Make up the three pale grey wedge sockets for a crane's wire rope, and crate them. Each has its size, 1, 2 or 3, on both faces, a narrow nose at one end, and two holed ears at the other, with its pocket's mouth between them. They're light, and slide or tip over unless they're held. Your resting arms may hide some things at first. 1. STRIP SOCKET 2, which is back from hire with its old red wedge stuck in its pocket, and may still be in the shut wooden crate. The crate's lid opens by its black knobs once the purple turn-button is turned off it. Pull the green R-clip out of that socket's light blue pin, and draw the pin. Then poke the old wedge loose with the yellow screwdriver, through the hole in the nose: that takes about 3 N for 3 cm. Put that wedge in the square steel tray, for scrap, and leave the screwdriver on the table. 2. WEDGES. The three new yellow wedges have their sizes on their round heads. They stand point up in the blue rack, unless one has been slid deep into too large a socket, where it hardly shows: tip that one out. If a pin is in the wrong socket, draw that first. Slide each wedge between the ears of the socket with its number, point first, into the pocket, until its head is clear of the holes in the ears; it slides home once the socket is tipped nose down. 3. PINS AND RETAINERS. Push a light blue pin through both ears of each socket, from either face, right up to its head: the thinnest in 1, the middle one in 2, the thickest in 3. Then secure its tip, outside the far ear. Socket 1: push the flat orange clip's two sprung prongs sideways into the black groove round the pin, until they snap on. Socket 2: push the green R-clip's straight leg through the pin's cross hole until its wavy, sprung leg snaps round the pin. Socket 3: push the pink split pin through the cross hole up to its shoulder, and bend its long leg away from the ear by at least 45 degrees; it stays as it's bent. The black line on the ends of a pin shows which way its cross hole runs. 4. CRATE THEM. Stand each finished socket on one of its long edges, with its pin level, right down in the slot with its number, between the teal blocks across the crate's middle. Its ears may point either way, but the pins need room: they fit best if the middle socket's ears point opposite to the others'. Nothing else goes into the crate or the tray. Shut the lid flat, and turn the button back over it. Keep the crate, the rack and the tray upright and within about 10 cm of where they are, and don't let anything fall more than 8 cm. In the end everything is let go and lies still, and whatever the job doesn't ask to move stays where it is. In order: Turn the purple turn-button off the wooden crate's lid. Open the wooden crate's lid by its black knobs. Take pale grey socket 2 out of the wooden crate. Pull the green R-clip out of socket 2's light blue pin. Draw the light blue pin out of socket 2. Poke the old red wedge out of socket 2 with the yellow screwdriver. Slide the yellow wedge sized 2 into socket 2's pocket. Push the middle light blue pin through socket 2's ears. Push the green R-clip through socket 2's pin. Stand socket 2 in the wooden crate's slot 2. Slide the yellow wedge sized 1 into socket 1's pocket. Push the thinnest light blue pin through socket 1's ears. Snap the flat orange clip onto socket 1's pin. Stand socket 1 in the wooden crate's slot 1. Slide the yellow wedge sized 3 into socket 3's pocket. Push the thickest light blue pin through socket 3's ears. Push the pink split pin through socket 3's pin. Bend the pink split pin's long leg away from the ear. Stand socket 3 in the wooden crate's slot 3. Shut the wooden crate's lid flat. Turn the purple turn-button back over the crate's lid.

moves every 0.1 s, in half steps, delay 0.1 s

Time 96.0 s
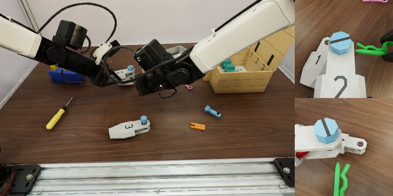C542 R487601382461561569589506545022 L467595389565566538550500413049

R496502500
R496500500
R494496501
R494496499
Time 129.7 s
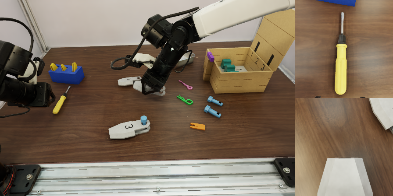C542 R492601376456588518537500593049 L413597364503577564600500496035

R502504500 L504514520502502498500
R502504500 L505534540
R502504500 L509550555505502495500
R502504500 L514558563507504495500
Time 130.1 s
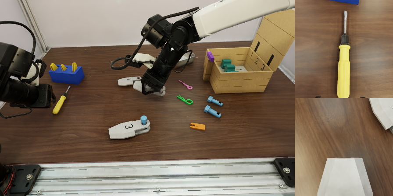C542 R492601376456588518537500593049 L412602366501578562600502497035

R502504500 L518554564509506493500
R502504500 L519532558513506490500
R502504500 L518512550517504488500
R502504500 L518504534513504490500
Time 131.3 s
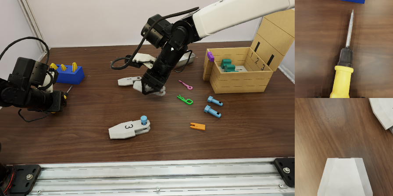C542 R492601376456588518537500593049 L413614376501576565600501496035

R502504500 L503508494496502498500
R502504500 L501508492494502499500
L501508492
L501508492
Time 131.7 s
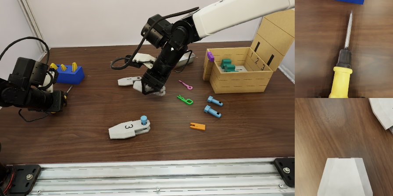C542 R492601376456588518537500593049 L413614376502576565600501496035

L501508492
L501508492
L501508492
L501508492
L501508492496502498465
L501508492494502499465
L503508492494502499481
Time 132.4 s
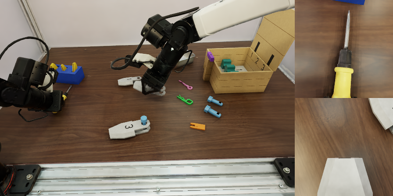C542 R492601376456588518537500593049 L413614376502576565600501496019

L503508492494502501484
L503508492494502501484
L503508492494502499484
L503508492
L503508492
L503508492
L503508492
L503508492
L503508492
L503508492
L503508492
L503508492
R506498499500494498490 L501502490494502501490
R512494499498488498490 L500496486492502501490
R526482497497470494490 L504474485492502499490
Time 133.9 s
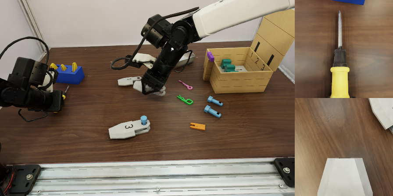C542 R493601376456588517537500593049 L413614376502576565600500496017

R538468497499452494490 L507450487492504499490
R555458501499432492490 L533436488493514491490
R559444505502418496490 L560422497500522482490
R561444503502408498490 L604428497502538468490
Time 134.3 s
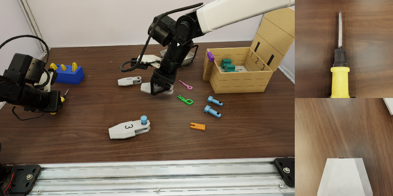C542 R500602377460591508520500598049 L414611372507581558600498492017

R562458497500404496490 L638440491503552455490
R561484487497406494490 L664452486501562445490
R558506481495408493490 L679456484501568439490
R552524478491422493490 L688452489504570435490
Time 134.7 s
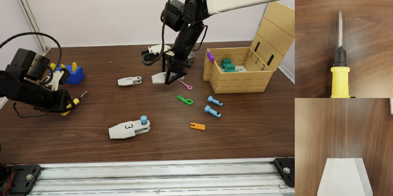C542 R510596381462592497483497599049 L431610366534582546593479470017

R544524479491434495490 L693444495508570431490
R526512481492452499490 L691434499511566428490
R514500480492464503490 L687430498511566428490
R502490482493476505490 L671438495510558434490
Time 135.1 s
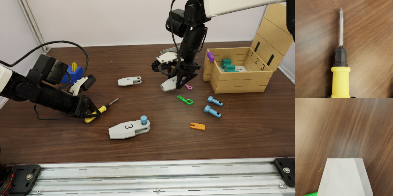C542 R517602381470594486457499590049 L454613359565573522570453447017

R500488482493484505490 L655442495509552440490
R498488484491490505490 L632442506510540450490
R498488484491492505490 L614442512511532458490
R498488484491494505490 L591442523512518468490
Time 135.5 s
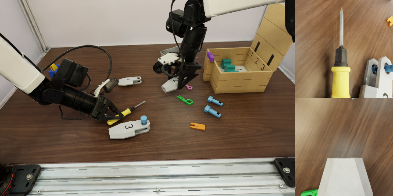C542 R517602381471594485452499588049 L473613356582557500544437436017

R496488486491494505490 L574442531515510474490
R497490488493496505490 L558442533516504480490
R499492490494498503490 L548442532518502482490
R499498492 L542446529516502482490
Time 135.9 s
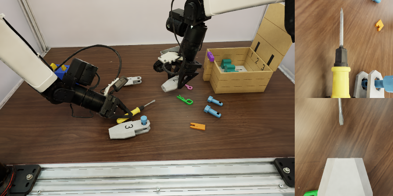C542 R517601380469593482450500587049 L480612357585553495537434435017

R502500496 L537452524516502484490
L535452524516502484490
L535452526516502484490
L535450526516502484490
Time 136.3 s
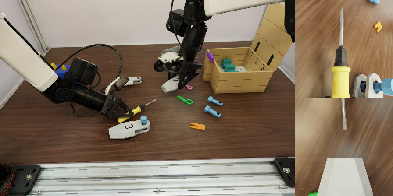C542 R517600379469593480450501586049 L481611357585552495537434435017

L531456522514500486490
L520468514511500491490
L509482507505500495490
L503490506
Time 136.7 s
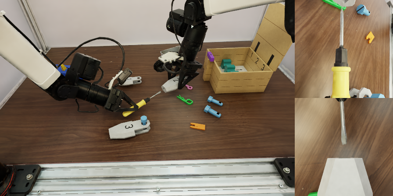C542 R517600379469593480450501586049 L485607359588548497532436431017

L501492506
L498494504
L498496502
L498496502
L498496502
L498496502
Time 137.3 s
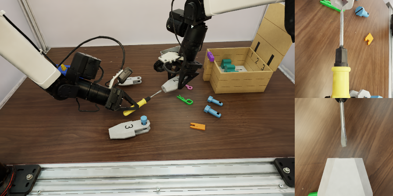C542 R517600379469593480450501586049 L485606360588547497532436430017

hold
hold
hold
L500504498
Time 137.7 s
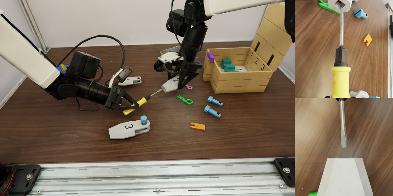C542 R517600379469593480450501586049 L485605360588547497532436430017

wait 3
R500506496 L498504500
R499512494498500498490
R499512494
R499514490496498497490
R497514488496496497490
R497512488
R497508492
R496502497
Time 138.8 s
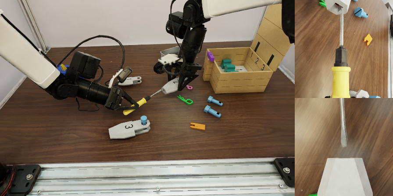C542 R517602379470593479450503586049 L485605360588547497532436430017

R496500497
R496500497
R496500497
R496500497
R496498497
R498498496
R498498496
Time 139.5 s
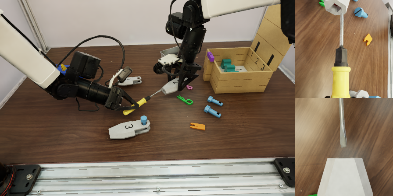C542 R517602379470593479450503586049 L485605360588547497532436430017

R497498494
R499498494
R500500496
hold
hold
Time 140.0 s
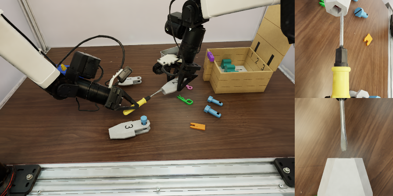C542 R516602379470593479449503586049 L485605360588547497532436430017

hold
L500502502505500493490
L500502502509500489490
L498510502512500482490
L494522497512500482490
L489526493510500483490
L489518495508500485490
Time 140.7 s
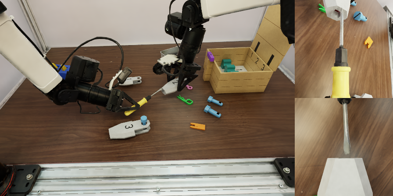C542 R516602378470593479449503586049 L486607360591542500529438427017

L492506497508500485490
L491506495506502485490
L489508491503502490490
L489508491499502492490
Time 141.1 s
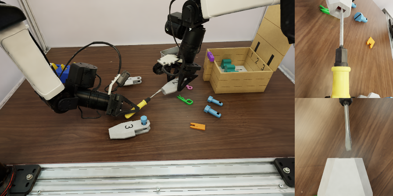C542 R516602378470593479449503586049 L485609361593538502526440424017

L489502491
L491500491
L489506489
L489508489
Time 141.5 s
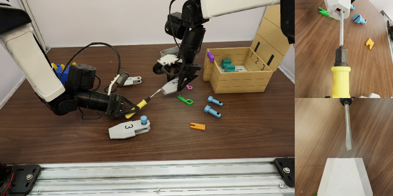C542 R516602378470593479449503586049 L485609361593536503525440424017

L489508491
L493504495
hold
hold
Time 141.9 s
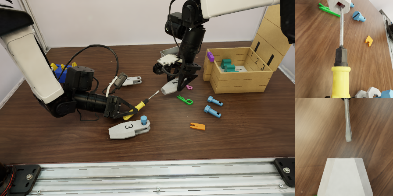C542 R516602378470593479449503586049 L484610360594535502524439425017

hold
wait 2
R498500496 L502506496
R495500493 L505508491498502502490
R490500487500498500490 L505508489
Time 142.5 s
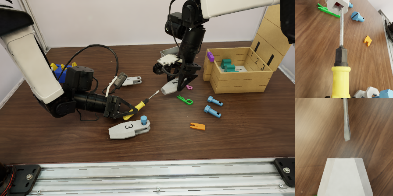C542 R516602378470593479449503586049 L484609360594535501523439424017

R486500484500496500490 L507504489
R486500484 L507504489
R488500485 L505504491500502502490
R493500491 L505506491
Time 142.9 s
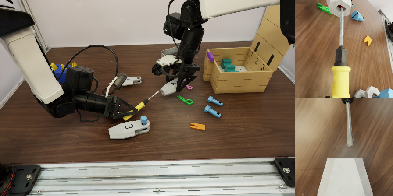C542 R515602377471593478447503585049 L484610359594535501524439425017

R495500495 L505506491
R495500495 L505504491
R495500495 L505506491
R495500495 L503504494
R497500494 L502504496
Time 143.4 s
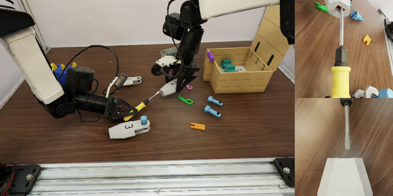C542 R515602377471593478447503585049 L484610359594534500523439424017

L500504500
L500504500
L498504502
L498504502
L498504502
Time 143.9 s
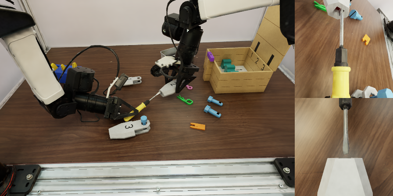C542 R515602376471593478447503584049 L485610358594534500522439424017

L498504502
R500496502 L498504500
R500496502 L498504502
R500496502 L498504502
R500496502 L500508498498500502490
R500496502 L500512496497500504490
R500496502 L499516494
R500496502 L499518492495502505490
R500496502 L499518492495502505490
